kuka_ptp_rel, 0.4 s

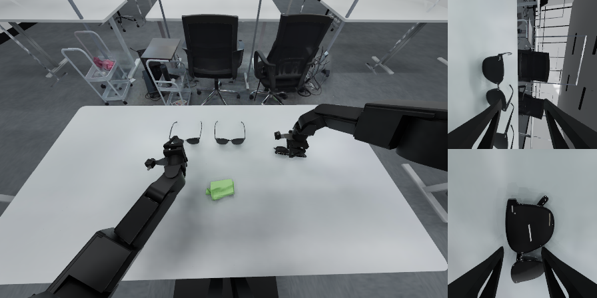R joints -61 36 99 -51 -52 57 44, 536 -304 22, -21 3 -98, 96 -16 -21, 55. L joints -7 -20 -24 103 112 10 38, 517 216 117, 95 19 -24, 24 1 97, 61. Torso joints 39. Base. Camera 219 27 590, 50 -1 -87, 0 -100 1

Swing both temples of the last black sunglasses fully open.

R: PTP_REL {A1 0.00, A2 0.00, A3 0.00, A4 0.25, A5 1.04, A6 0.47, A7 -1.16}
R: GRIP(41.9)
L: GRIP(61.3)
